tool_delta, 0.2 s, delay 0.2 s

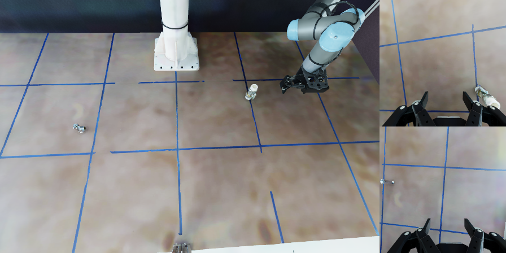R -854 608 410, 4 100 3, -99 5 -12, 88. L 504 658 484, 13 99 3, -99 13 6, 88. Camera 805, 3 91 42, 100 -4 0

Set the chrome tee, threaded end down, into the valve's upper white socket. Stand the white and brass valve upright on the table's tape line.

L450644490487504496500
